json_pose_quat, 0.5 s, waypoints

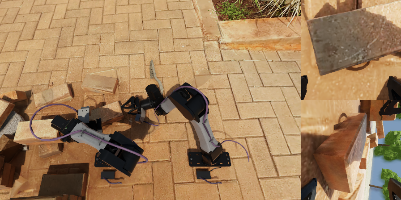R 256 183 64, -14 95 -26, -3 26 96, 81. L 158 349 102, 54 -4 -84, 8 -99 10, 90. Camera -170 34 966, 47 2 -88, 0 -100 -2
{"right": {"position": [0.256, 0.183, 0.064], "rotation": [0.047, 0.053, -0.793, -0.605], "gripper": 0.081}, "left": {"position": [0.158, 0.349, 0.102], "rotation": [0.035, 0.957, 0.052, 0.282], "gripper": 0.090}}

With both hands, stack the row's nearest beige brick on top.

{"right": {"position": [0.256, 0.183, 0.063], "rotation": [0.051, 0.051, -0.795, -0.602], "gripper": 0.080}, "left": {"position": [0.157, 0.360, 0.078], "rotation": [0.005, 0.963, 0.009, 0.269]}}
